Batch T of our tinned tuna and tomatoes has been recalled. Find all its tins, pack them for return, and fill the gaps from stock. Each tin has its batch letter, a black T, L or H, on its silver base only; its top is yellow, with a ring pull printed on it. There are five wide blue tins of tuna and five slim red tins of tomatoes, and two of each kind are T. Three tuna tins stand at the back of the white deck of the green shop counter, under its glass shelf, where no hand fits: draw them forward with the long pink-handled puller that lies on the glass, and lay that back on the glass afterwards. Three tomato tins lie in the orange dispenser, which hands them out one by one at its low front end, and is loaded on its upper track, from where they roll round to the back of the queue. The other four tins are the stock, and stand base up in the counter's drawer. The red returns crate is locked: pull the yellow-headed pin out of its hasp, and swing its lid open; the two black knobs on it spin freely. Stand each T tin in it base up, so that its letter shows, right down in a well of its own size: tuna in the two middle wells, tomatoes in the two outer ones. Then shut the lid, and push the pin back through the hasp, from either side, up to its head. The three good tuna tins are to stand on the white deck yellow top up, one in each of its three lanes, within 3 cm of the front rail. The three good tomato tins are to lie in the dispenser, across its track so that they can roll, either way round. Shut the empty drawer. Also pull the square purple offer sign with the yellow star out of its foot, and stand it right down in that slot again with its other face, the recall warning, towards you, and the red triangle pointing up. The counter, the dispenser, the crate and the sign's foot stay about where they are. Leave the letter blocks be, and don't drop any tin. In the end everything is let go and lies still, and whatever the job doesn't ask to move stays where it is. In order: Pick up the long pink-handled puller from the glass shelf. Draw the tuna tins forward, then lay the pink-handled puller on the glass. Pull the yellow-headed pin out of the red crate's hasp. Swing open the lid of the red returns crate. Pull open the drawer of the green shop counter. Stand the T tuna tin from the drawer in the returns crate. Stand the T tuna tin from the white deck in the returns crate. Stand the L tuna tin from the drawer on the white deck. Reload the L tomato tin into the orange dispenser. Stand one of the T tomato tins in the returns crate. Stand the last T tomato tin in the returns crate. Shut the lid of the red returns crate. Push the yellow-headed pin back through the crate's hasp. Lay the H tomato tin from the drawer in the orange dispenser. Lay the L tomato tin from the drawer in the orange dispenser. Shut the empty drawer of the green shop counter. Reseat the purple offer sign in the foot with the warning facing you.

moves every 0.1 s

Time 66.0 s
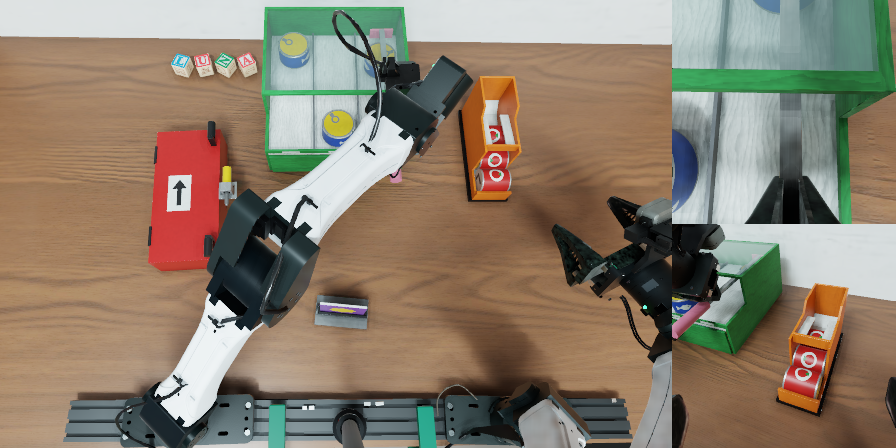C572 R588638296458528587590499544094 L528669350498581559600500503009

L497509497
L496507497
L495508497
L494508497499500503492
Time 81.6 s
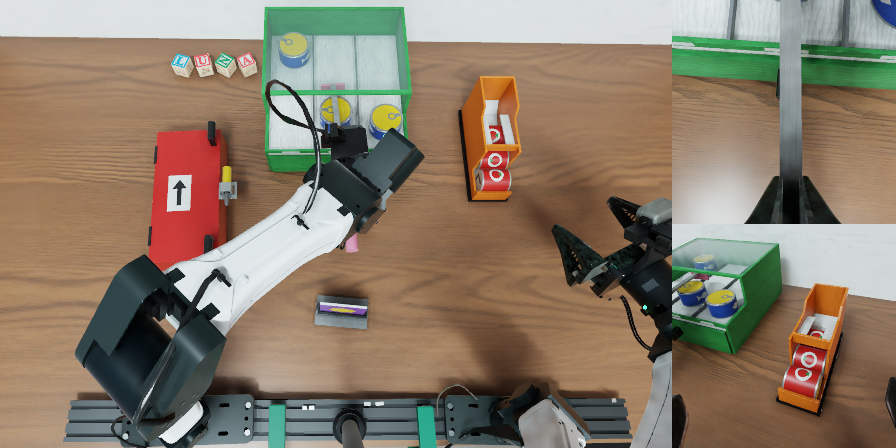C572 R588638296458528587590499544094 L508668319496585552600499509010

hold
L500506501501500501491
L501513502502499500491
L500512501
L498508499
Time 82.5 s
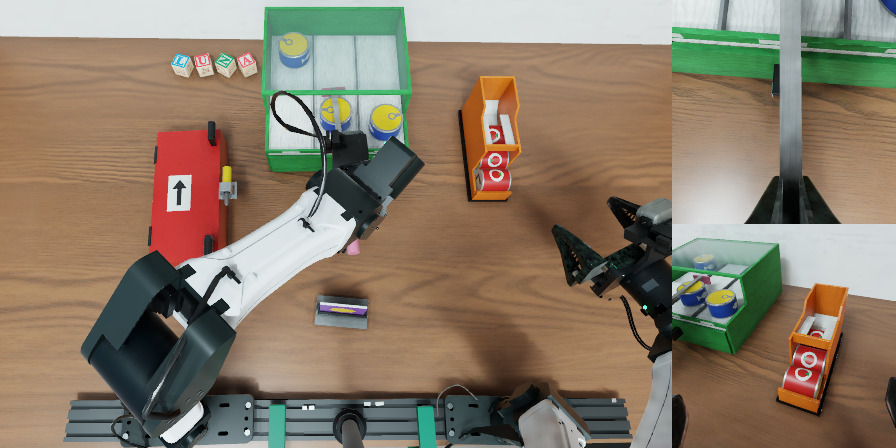C572 R588638296458528587590499544094 L508671319495584554600499510010

L497488489503499501491
L497488485
L498488484
L498488484
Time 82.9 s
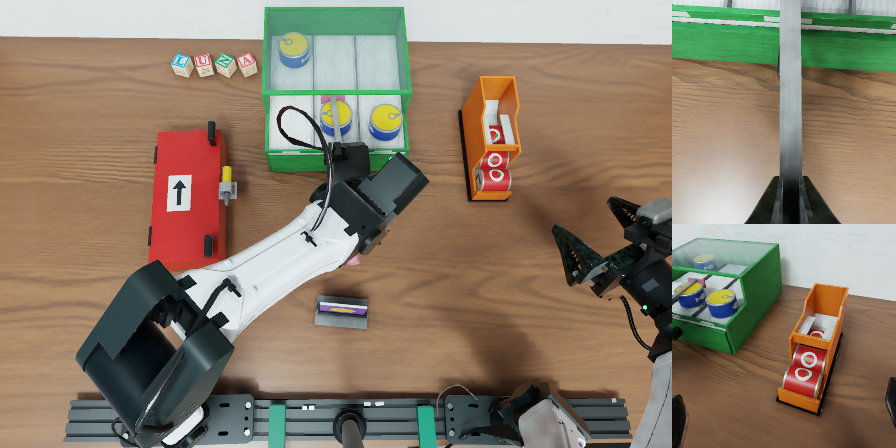C572 R588638296458528587590499544094 L508672315494584554600501510010

L497484485503499498491
L496480485503499499491
L500489489501500498491
L505500495499500497491
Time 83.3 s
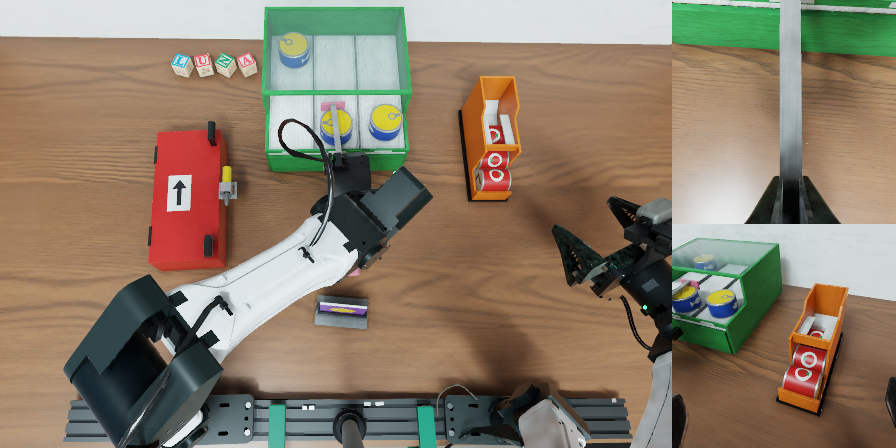C572 R588638296458528587590499544094 L508670310493583555599501510010

L504502497
L503501497
L503501497
L502501497
L502501498
L502501497
L502501497
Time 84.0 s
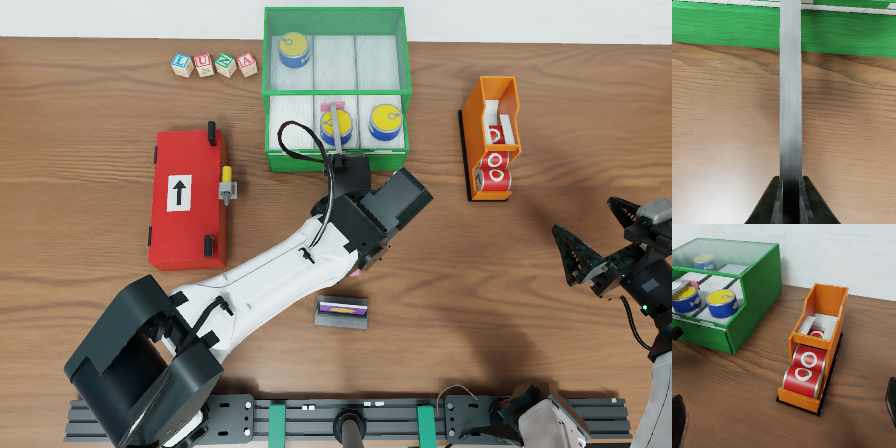C572 R588638296458528587590499544094 L508671310494583555599500511010

L502501498
L502501498
L501500499
hold
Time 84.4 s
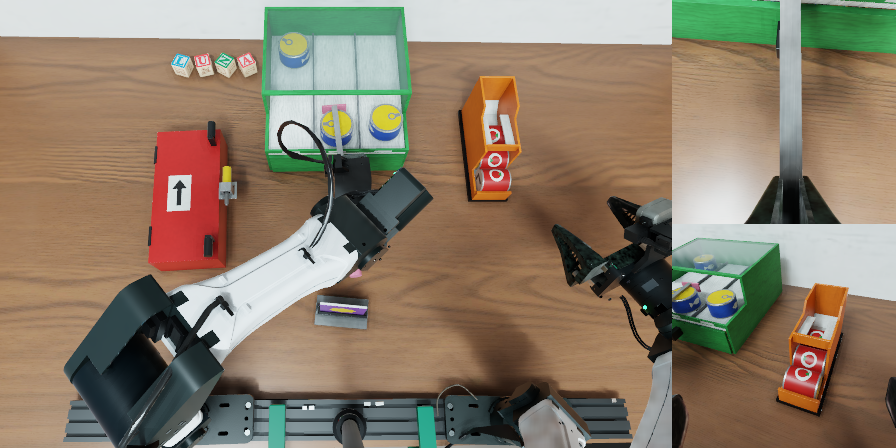C572 R588638296458528587590499544094 L509671310495584554599499510010

hold
hold
hold
L500486516501500500491
L500474533503501500491
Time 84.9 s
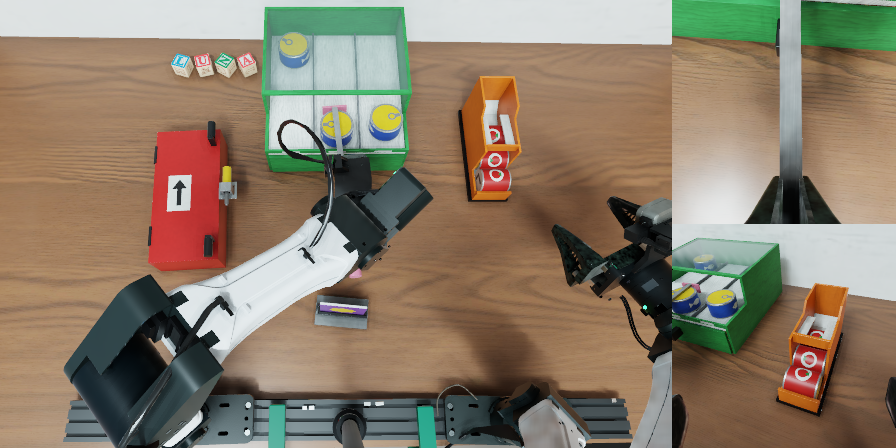C572 R588638296458528587590499544094 L509670310495585553600500509010

L487473537504502499491
L470478537505503499491
L454485530504505502491
L448484524503507503491
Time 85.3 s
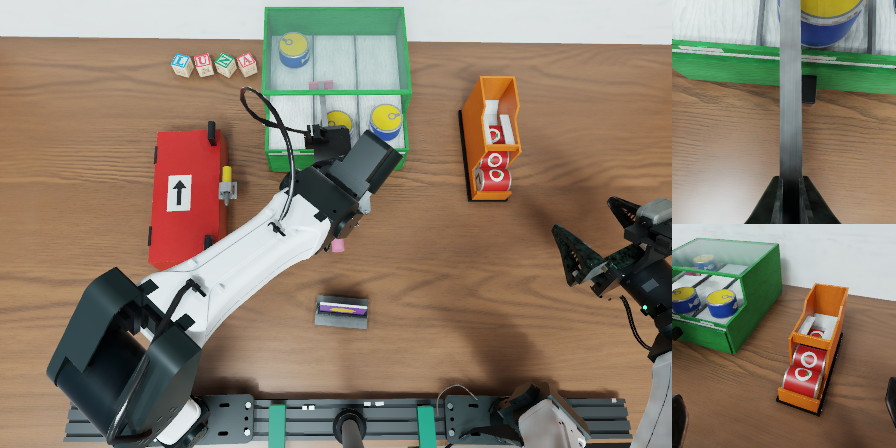C572 R588638296458528587590499544094 L500667320497584555600498509010

L447480522504509503491
L449477521505510502491
L458478535505509503491
L467477551506507504491
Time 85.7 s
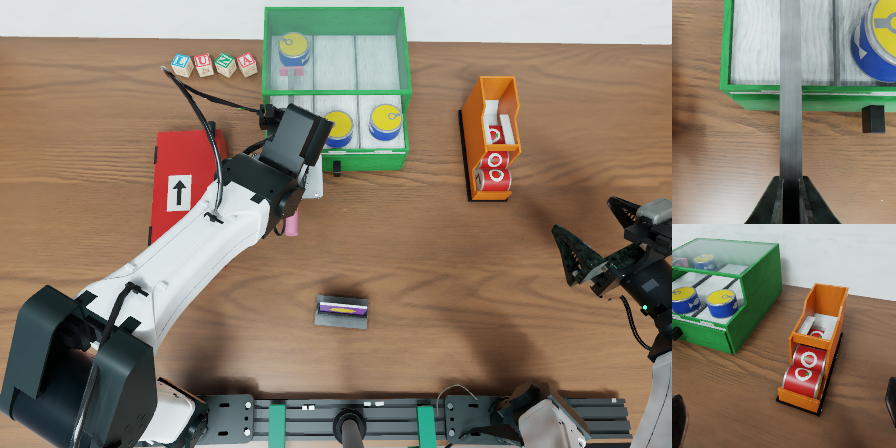C572 R588638296458528587590499544094 L485665326500584554600498502010

L488490534503505503491
L505503512500504502491
L508502501
L506500502
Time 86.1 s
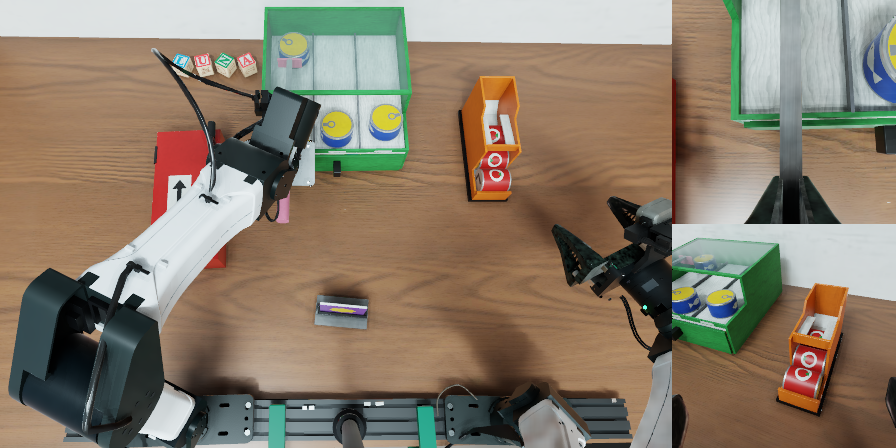C572 R588638296458528587590499544094 L484665330501584554600500499010

L502500504
L500500504
L500500504
L500500504
L500500504
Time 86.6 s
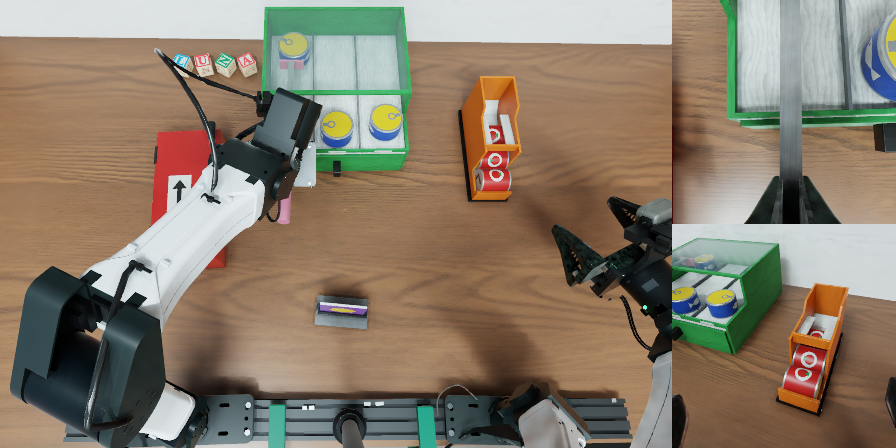C572 R588638296458528587590499544094 L484666330501585553600500499010

L500498504
L500496504
L500495504
L500495504
L500495504
L500495504
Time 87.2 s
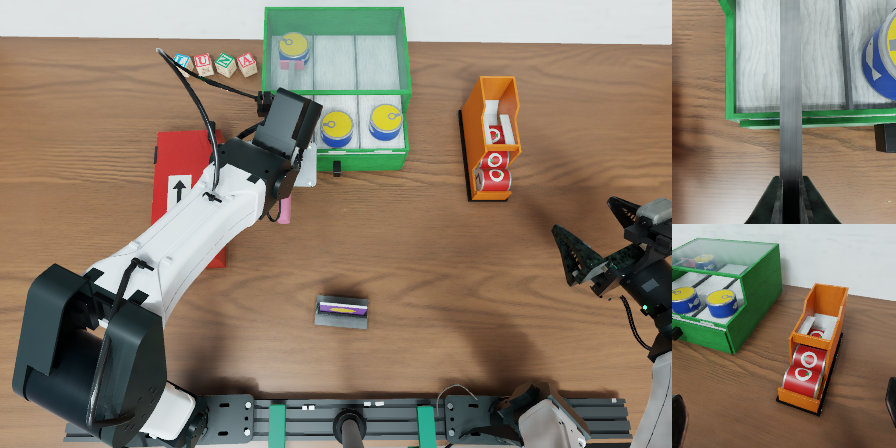C572 R588638296458528587590499544094 L484666330501585553600500499010

L499496503
L499498502
hold
hold
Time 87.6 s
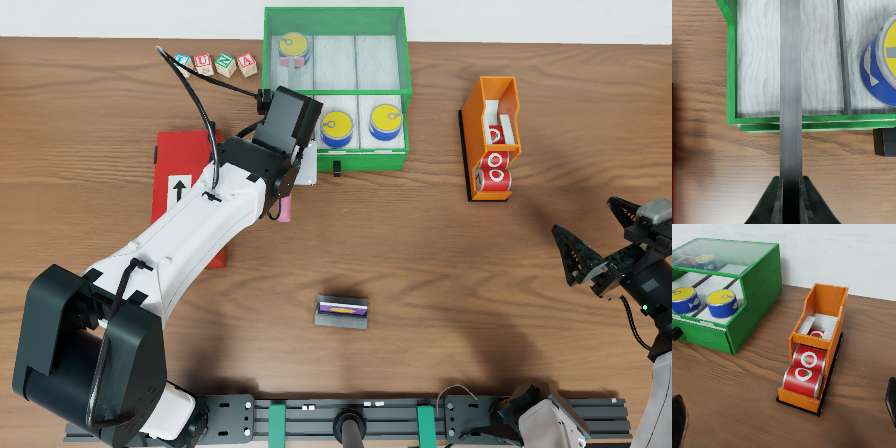C572 R588638296458528587590499544094 L484665331500584554600500499010

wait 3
L494493519502499503491
L488486537504498506491
L488488544503498507491
L486488545503498507491
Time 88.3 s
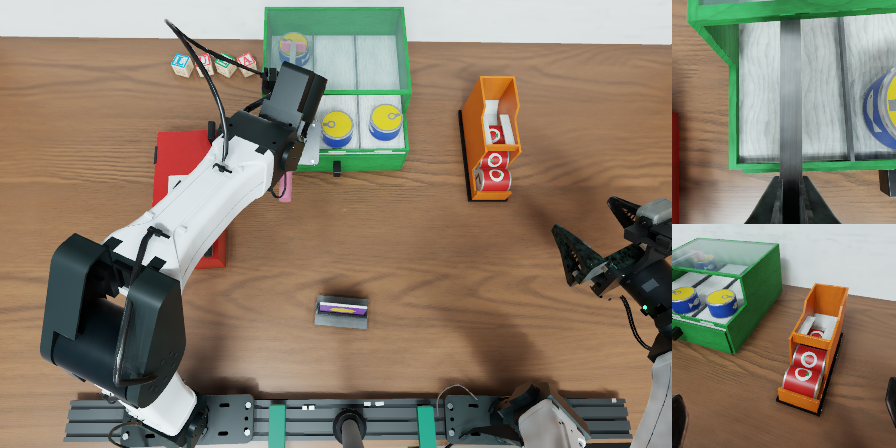C572 R588638296458528587590499544094 L484665339498584554600504498010

L488488542503498506491
L488488540503497506491
L490484536504499503492
L491480533504500499492
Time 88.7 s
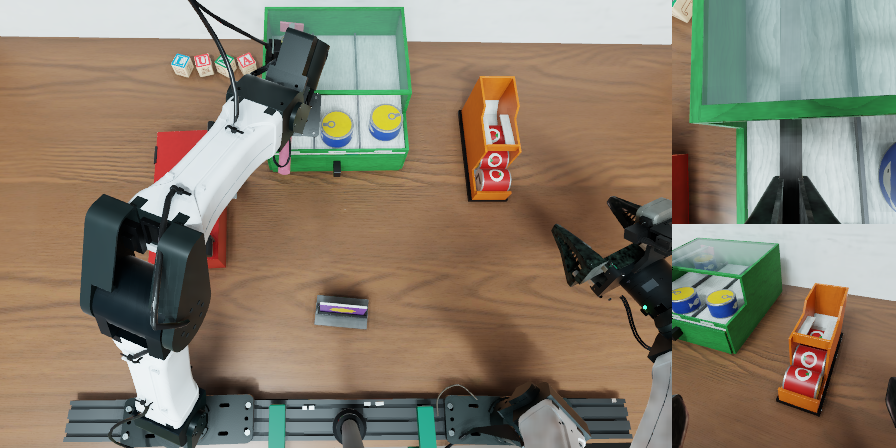C572 R588638296458528587590499544094 L483665352493584553600510498009

L498490517502500498492
L507500504502499496492
L507499499502499497492
L504499499501499497492
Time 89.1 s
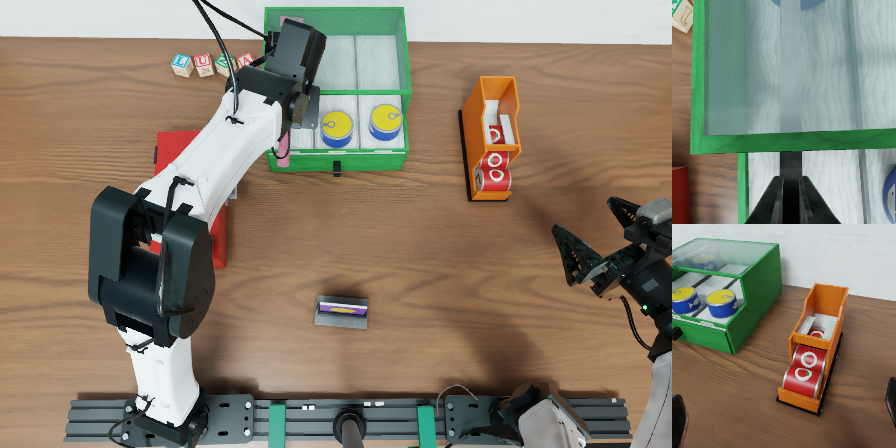C572 R588638296458528587590499544094 L483665355493584554600509498010

L503499498
L503499498
L503499498
L503499498
L503499498
L503499498
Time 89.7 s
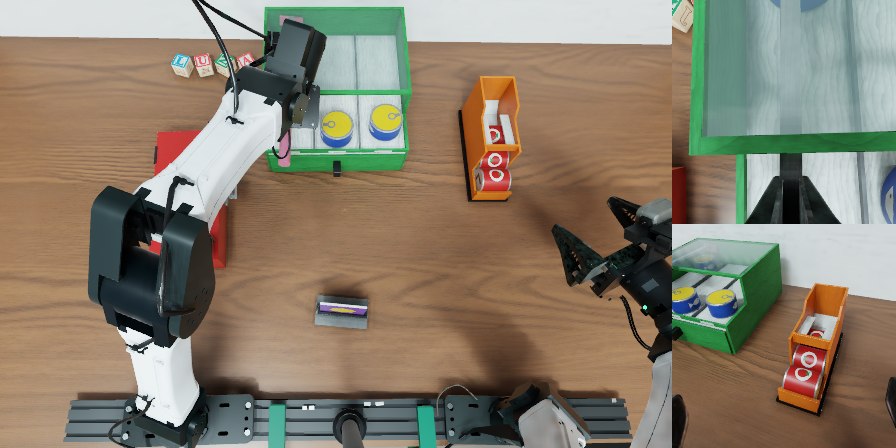C572 R588638296458528587590499544094 L483665355494584554600508499010

L502499497
L502499497
L501499497
L501499496
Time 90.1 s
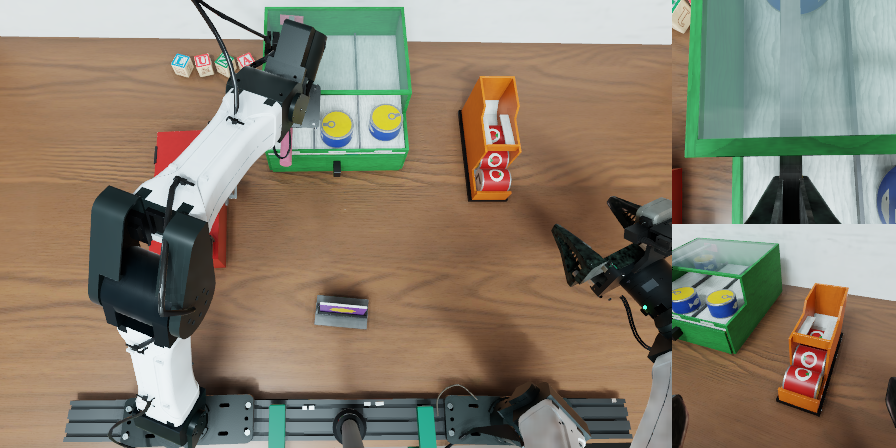C572 R588638296458528587590499544094 L484665355495584554600507499010

L500499496
L499499497
L499498498
L498498499
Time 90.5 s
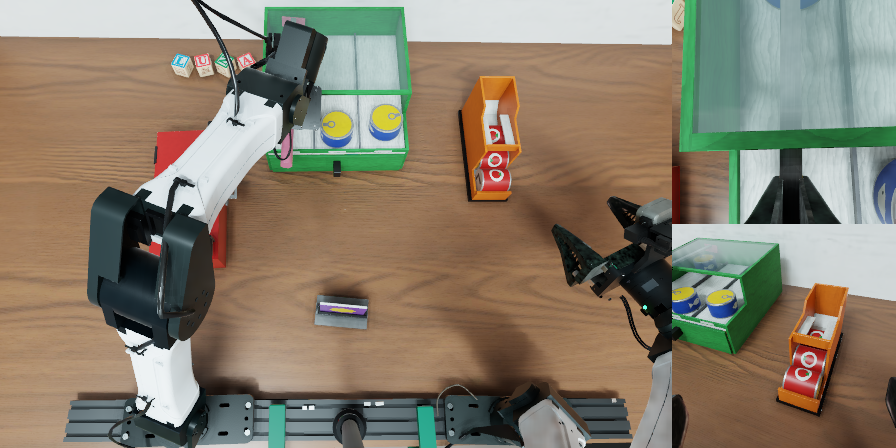C572 R588638296458528587590499544094 L484665354495584554600507499010

hold
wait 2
L496499501502499498491
L493498502505498495491
L492503504506498493491
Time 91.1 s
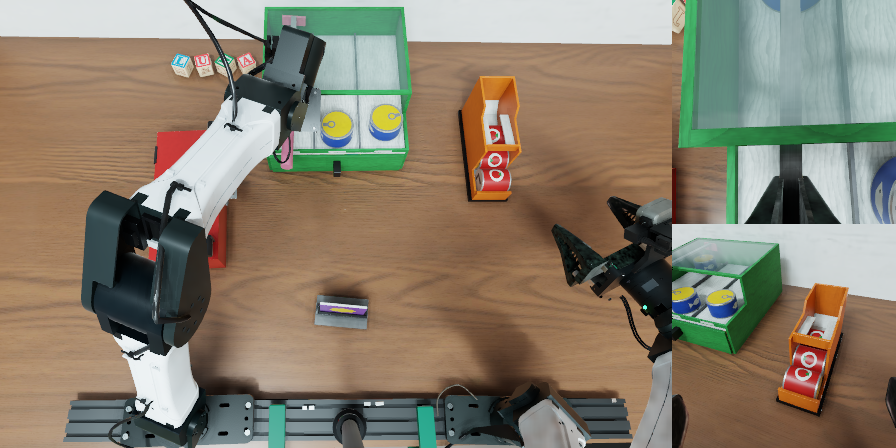C572 R588638296458528587590499544094 L484665354497582557600504498009

L493507503504499492492
L496513502501499495492
L501518500497500498491
L502516500497500499491
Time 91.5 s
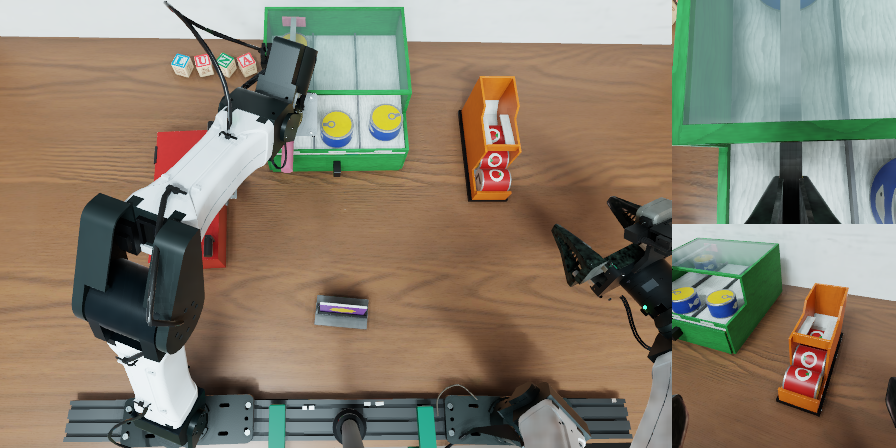C572 R588638296458528587590499544094 L484667354501581559600499498010

L501513501
L498513502
L498513502
L496507494499499500491
L495501486501499501491
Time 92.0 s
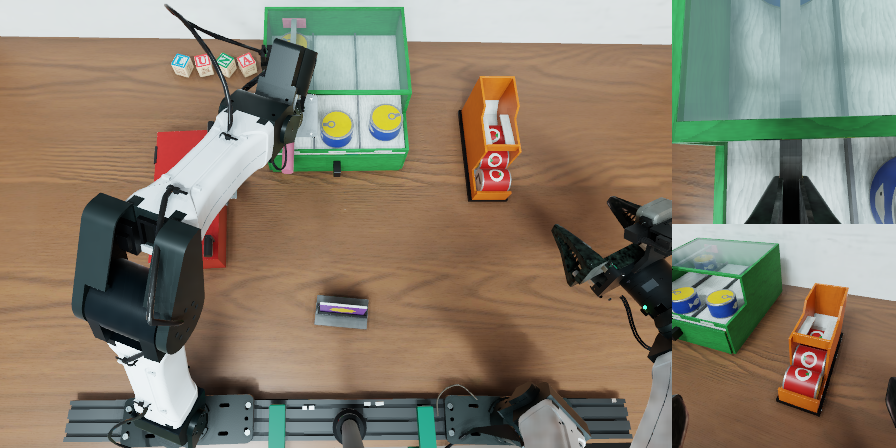C572 R588638296458528587590499544094 L484669353502581558600499499010

L495500472
L497493464
L500494458
L500497456
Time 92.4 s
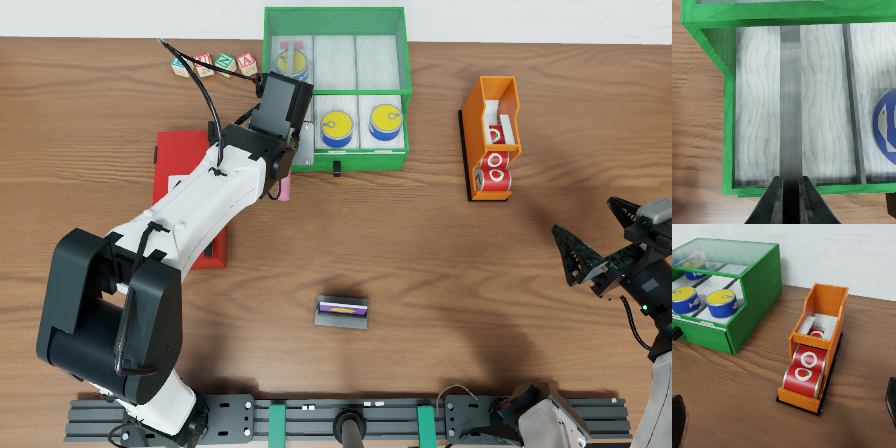C572 R588638296458528587590499544094 L483669340503581559600498498010

L499500455
L498501456
L497501456500497501491
L497502457500497501491
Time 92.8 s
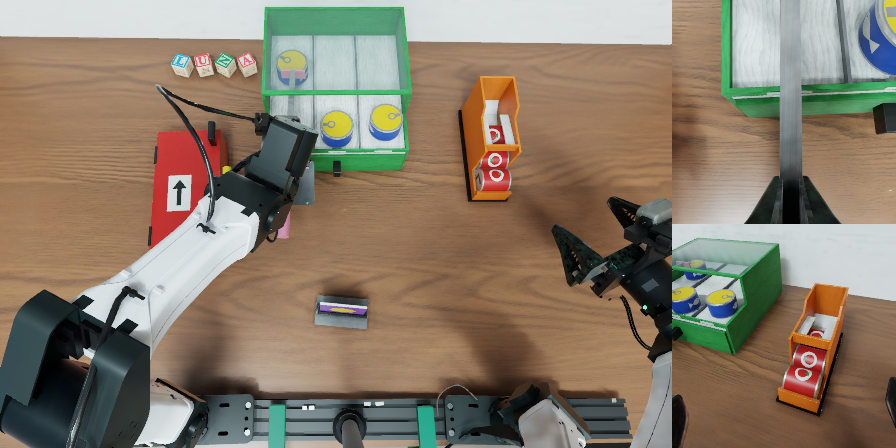C572 R588638296458528587590499544094 L484669324504581558600498497010

L496502461500497502491
L495503465500497502491
L492499471501496503491
L490495475502495503491
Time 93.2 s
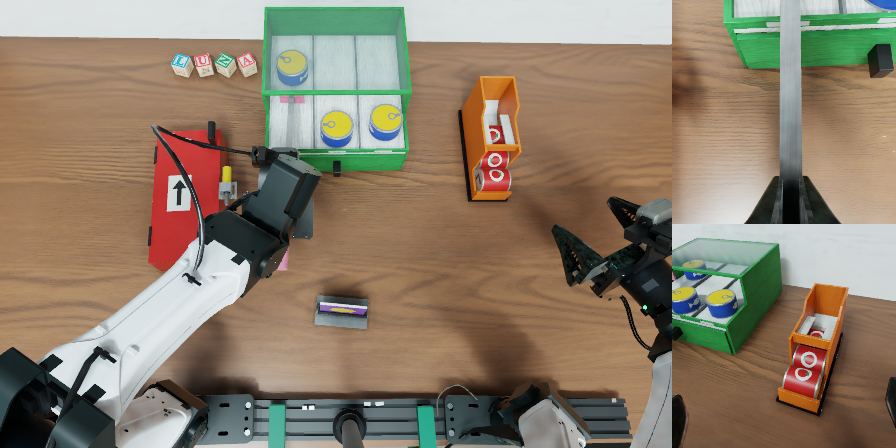C572 R588638296458528587590499544094 L483668311504581558600497497010

L495502486501497503491
L501512495498499502491
L501515499497499502491
L500513500497499502491
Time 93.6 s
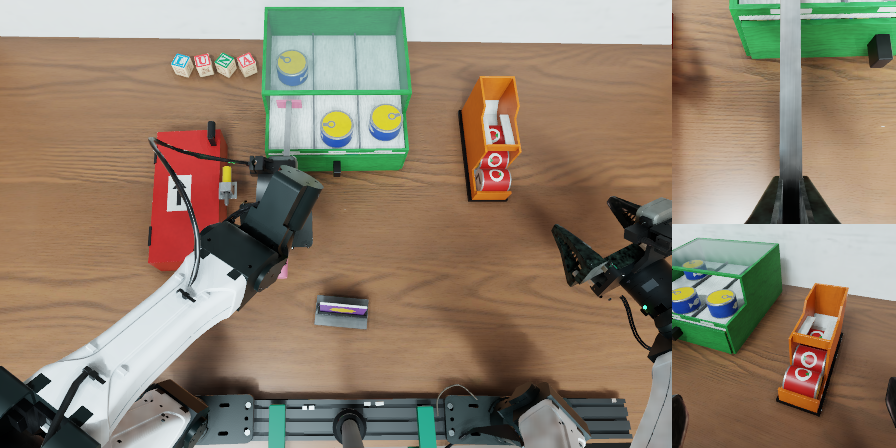C572 R588638296458528587590499544094 L483668309503581559600497499010

L500511500497500502491
L500511500498500503491
L500511500498500503491
L500511500498500503491
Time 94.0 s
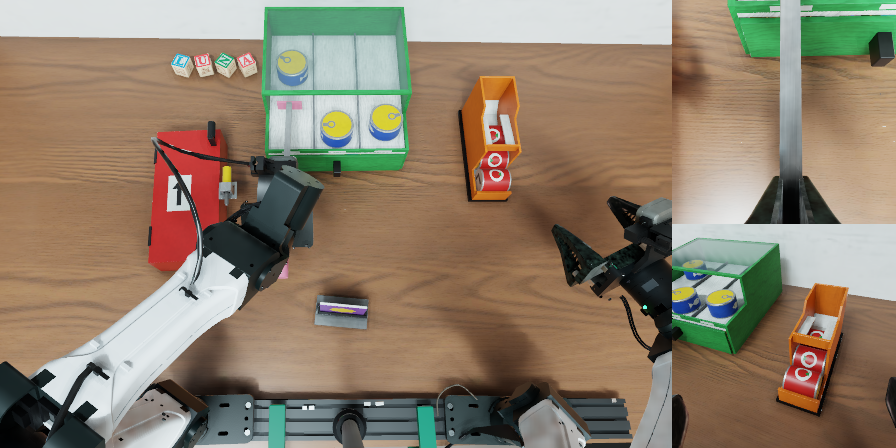C572 R588638296458528587590499544094 L484669309503581558600497499010

L499508499498500502491
L499504500
hold
hold
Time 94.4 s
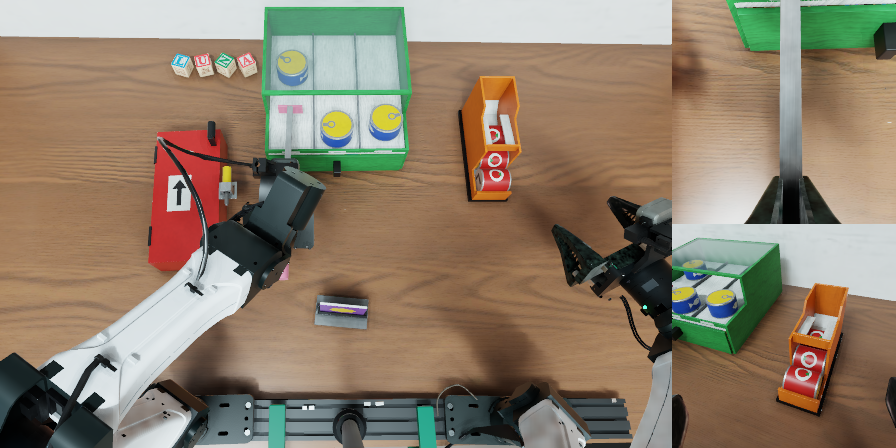C572 R588638296458528587590499544094 L484671309502582557600498499010

hold
hold
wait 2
L498489515501500501491
L496479530502500501491
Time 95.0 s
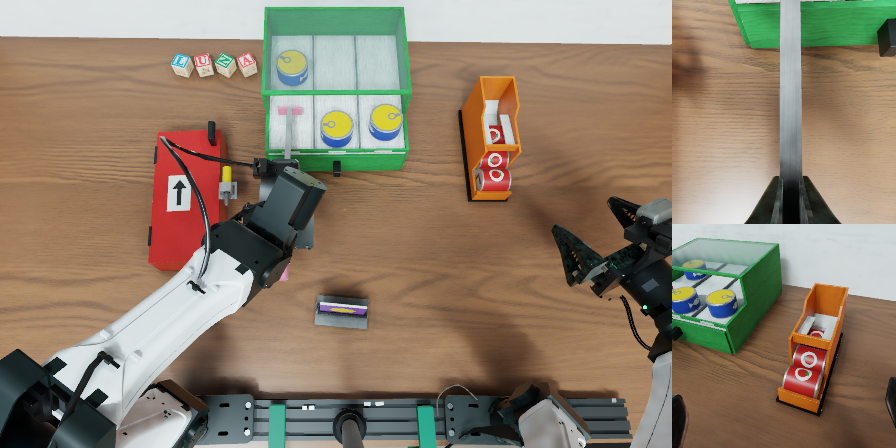C572 R588638296458528587590499544094 L483672309501583556600500499010

L498473541
L500469547504500499491
L502475545
L503481544
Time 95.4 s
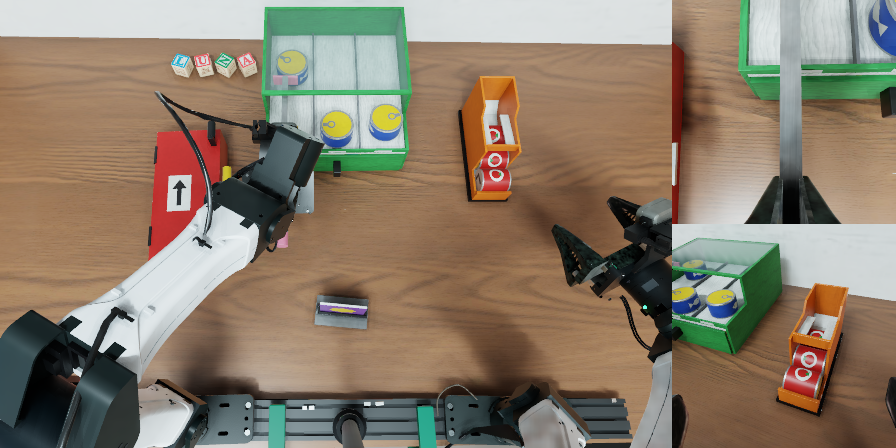C572 R588638296458528587590499544094 L483666322498582557600501501010

L502485544
L502487544501502498491
L501489544501502498491
L501489544501502498491
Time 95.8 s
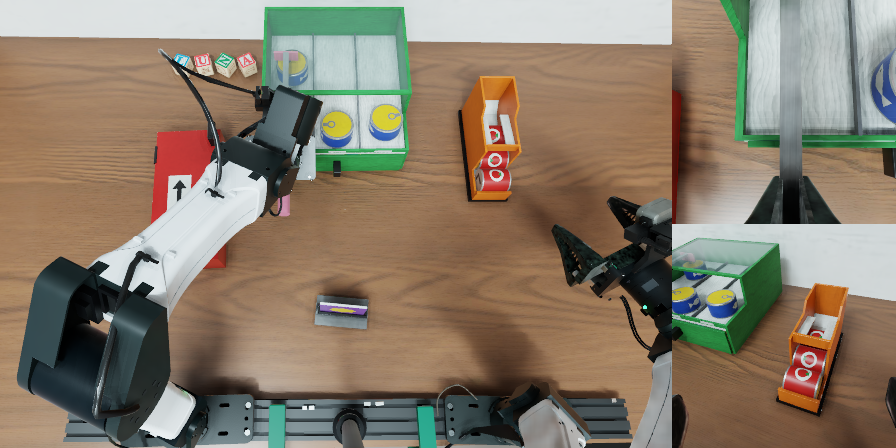C572 R588638296458528587590499544094 L483666335498582557600502502010

L497483545502502498491
L493477547503502498491
L501488528502503497491
L511502508500503496491
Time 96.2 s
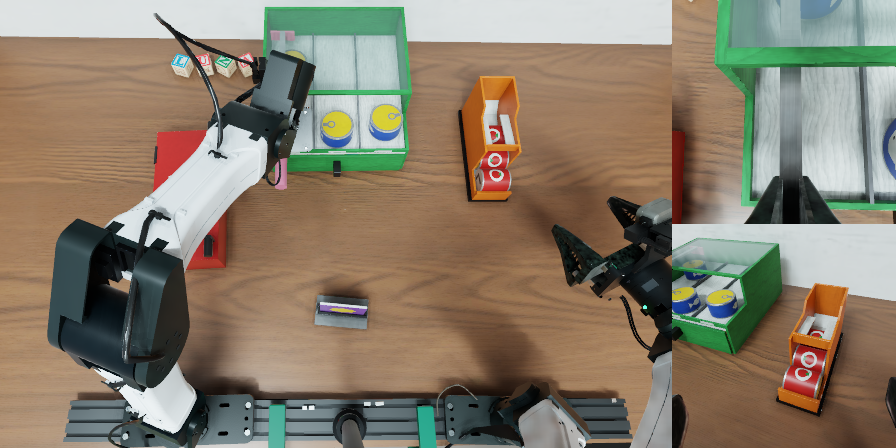C572 R588638296458528587590499544094 L481665345497582557600502502010

L513501501500503496491
L509501500500502497491
L508501499500502497491
L506501499499502497491
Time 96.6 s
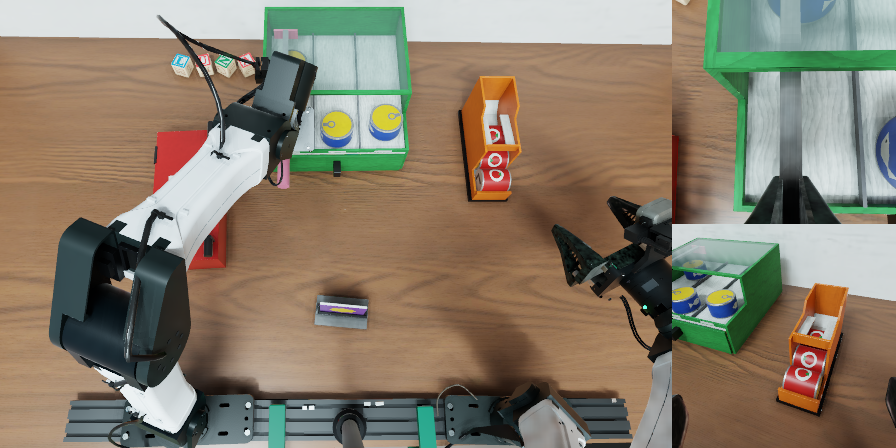C572 R588638296458528587590499544094 L482666346498582557600501502010

L506500499499502497491
L506500499499502497491
L504500500
L503500500
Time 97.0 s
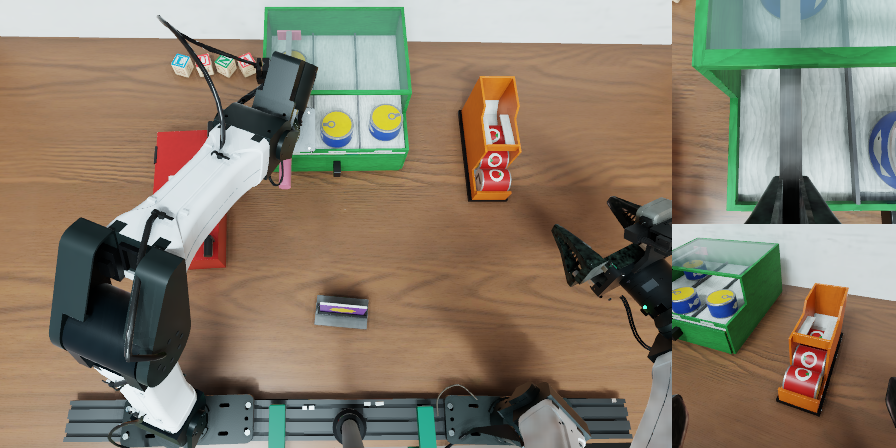C572 R588638296458528587590499544094 L483666345500582557600499500010

hold
hold
hold
hold
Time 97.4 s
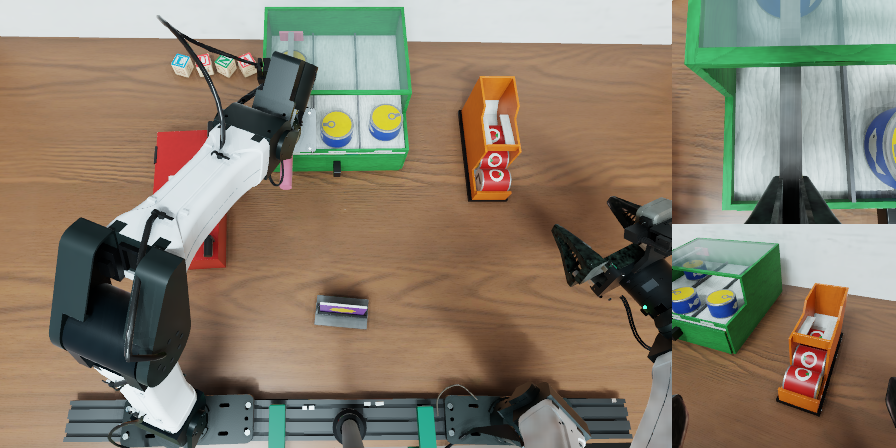C572 R588638296458528587590499544094 L484666345501582557600498500010

hold
L500504501
L500509500
L499514499
L498520496
L498517496
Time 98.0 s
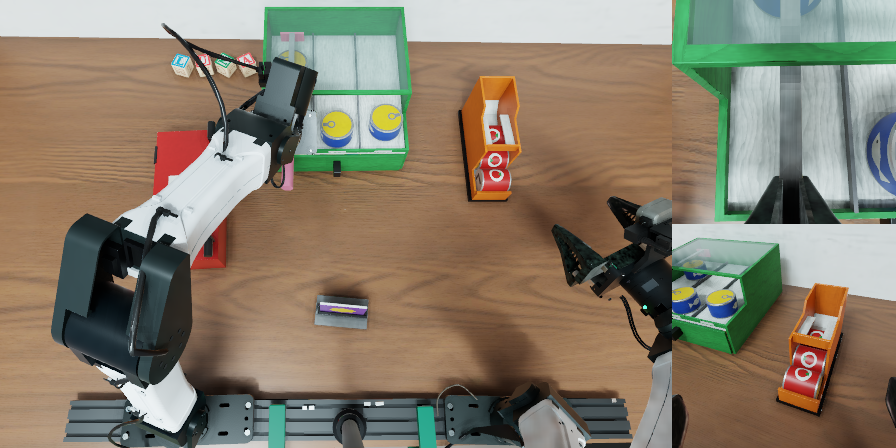C572 R588638296458528587590499544094 L484668346502581558600498500010

L498511496
L499505498
L499503498
L498499491501499501491
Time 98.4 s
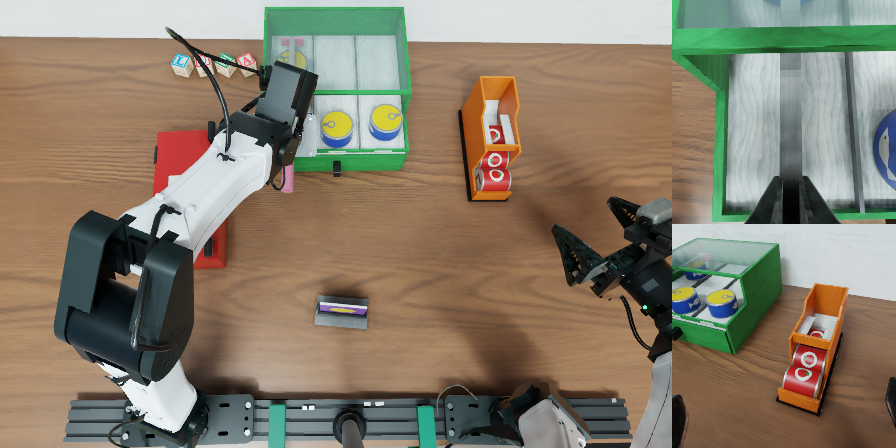C572 R588638296458528587590499544094 L484670345502582557600498500010

L497494483503499501491
L497492476503499501491
L497489472
L497490474
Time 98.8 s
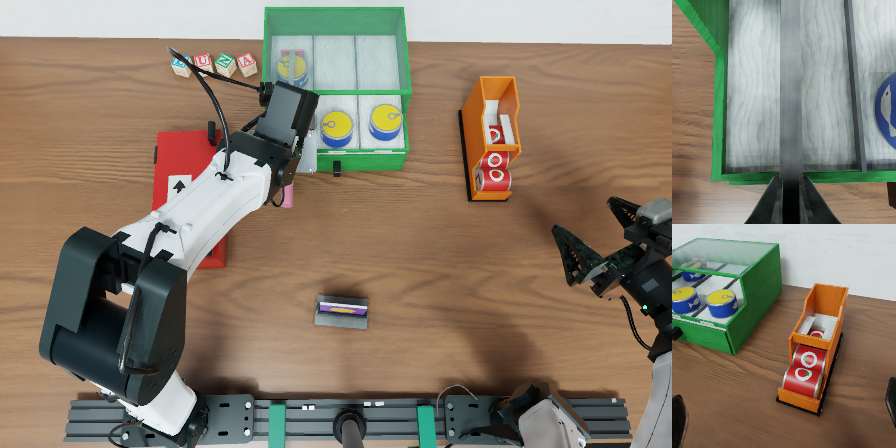C572 R588638296458528587590499544094 L484672339501582557600499499010

L497490475
L497490475502498501491
L497490475502498501491
L496491475502498500491
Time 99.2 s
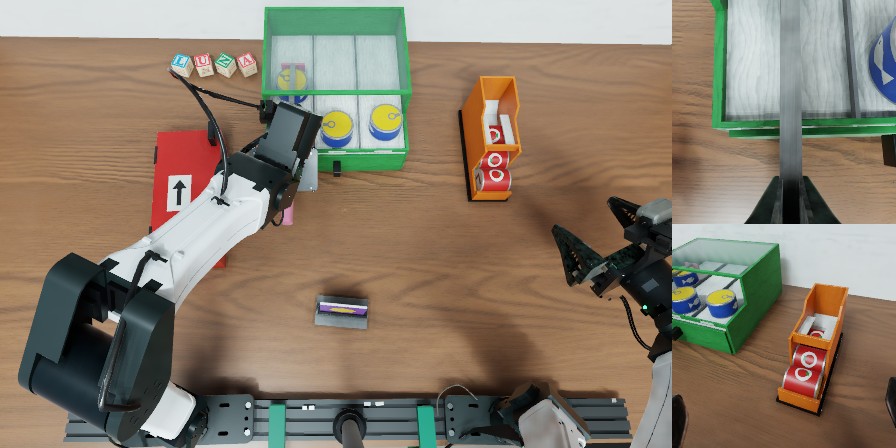C572 R588638296458528587590499544094 L484671331501582557600499499010

L496491474502498500491
L496491474502498500491
L496492474503498501491
L495493473502498501491
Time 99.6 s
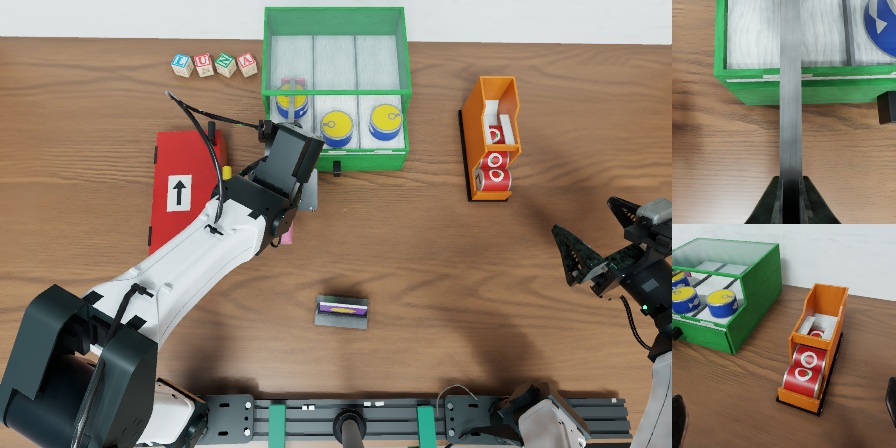C572 R588638296458528587590499544094 L485671322502582557600499499010

L495494473502498501491
L495493474502498501491
L494494474502498501491
L492490474503497501491
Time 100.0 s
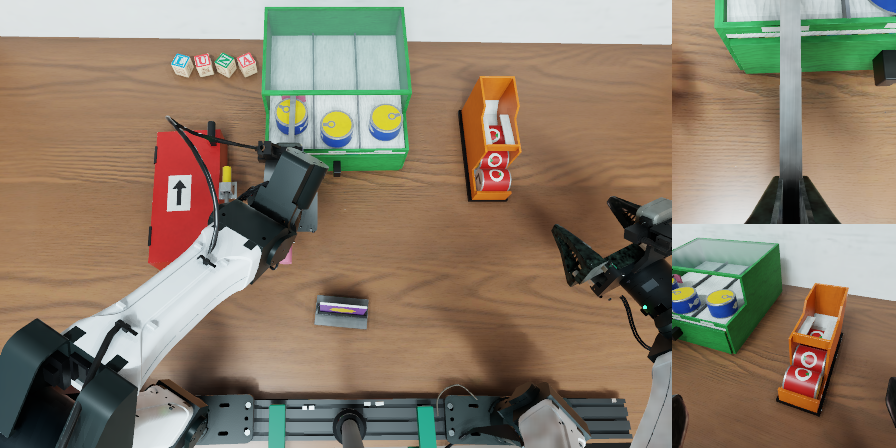C572 R588638296458528587590499544094 L485671314502582557600499498010

L490487474504496502491
L494493483502497501491
L499502493500498500491
L498504497
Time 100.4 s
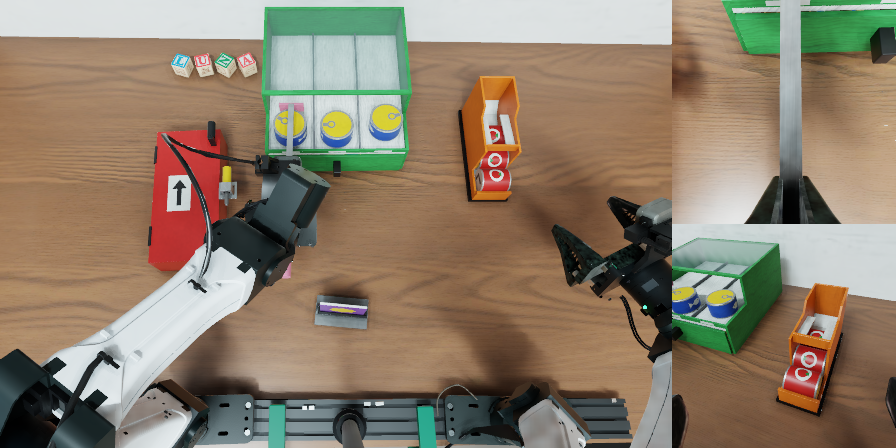C572 R588638296458528587590499544094 L484670309502582557600498499010

L498504498
L498503498
L498503498
L498502498
L498502497
L498502498
L498502498
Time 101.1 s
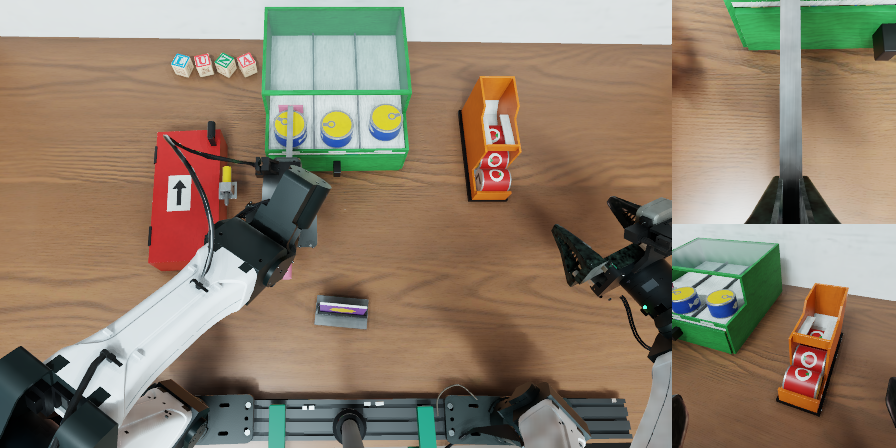C572 R588638296458528587590499544094 L484671309501583556600498500010

L498501499
L498500499
hold
hold
L500476502503500499491
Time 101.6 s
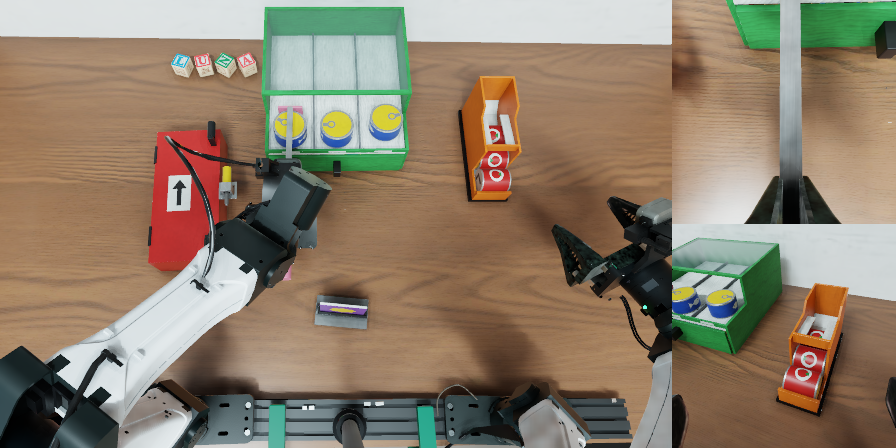C572 R588638296458528587590499544094 L484671309501583556600499500010

L502453505505500497491
L503429505507500495491
L506415505509500493491
L507420522506506496491
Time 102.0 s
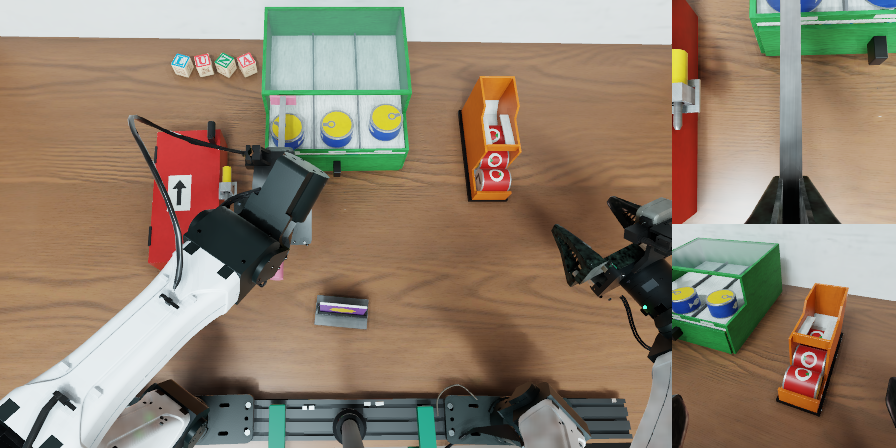C572 R588638296458528587590499544094 L483656307499583556600501500010

L508431540501512499491
L511444558498522501491
L512455567496530502491
L513465574498537501491
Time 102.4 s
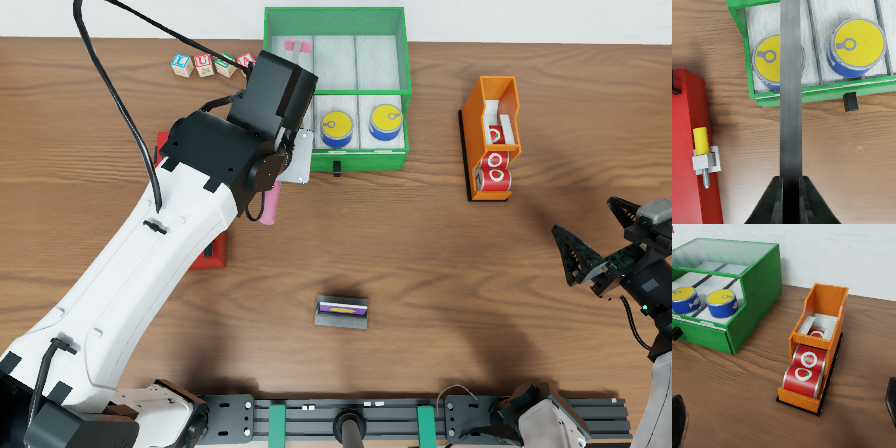C572 R588638296458528587590499544094 L484640324506586551599502485010

L512472577501542499491
L506489576503544497491
L502503573505545496491
L498516571510544495491
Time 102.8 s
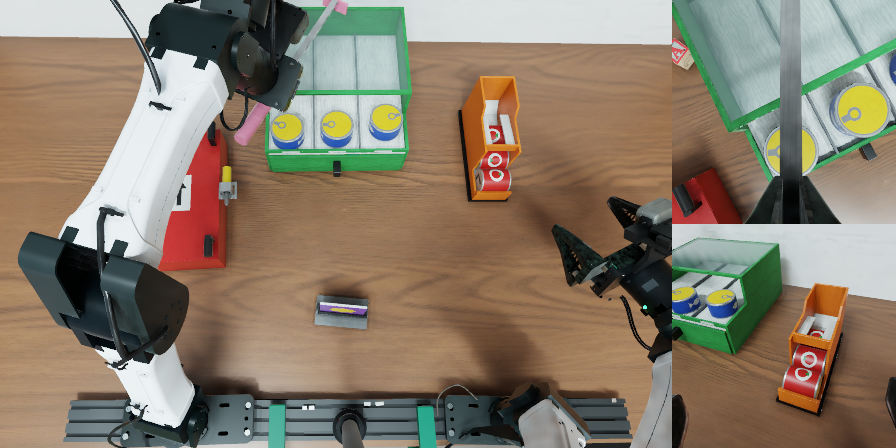C572 R588638296458528587590499544094 L483642350522587544588502452010

L496522570515542494491
L490511560519537495491
L485499551521533496491
L502496524513524495491
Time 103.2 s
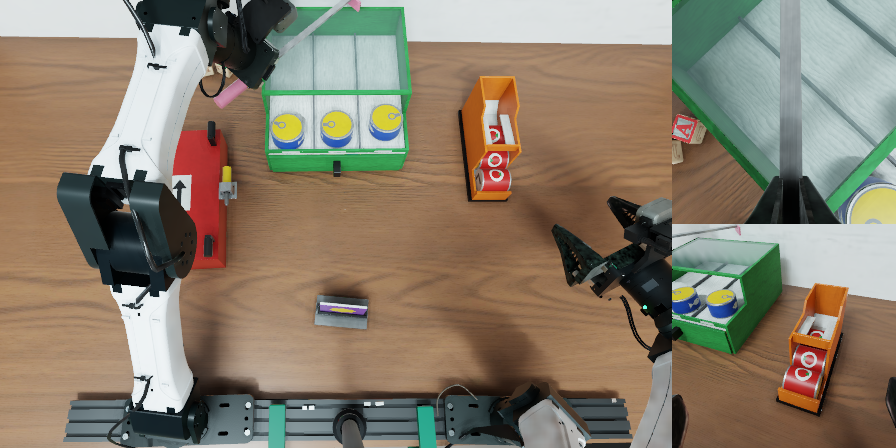C572 R588638296458528587590499544094 L478653367536583543572505431010

L521501504504516494491
L524500496501511494491
L521498497501508494491
L513498499501506495491
